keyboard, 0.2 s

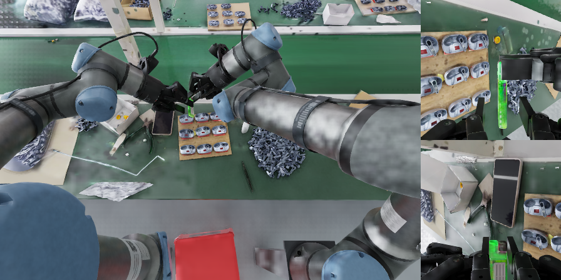R -69 583 451, -71 70 -7, 70 71 6, 21. L -87 576 407, 70 71 5, 71 -71 6, 39. Camera 759, -1 90 44, 100 1 0

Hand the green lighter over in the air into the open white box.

R> x21 L> d4 f4 x39
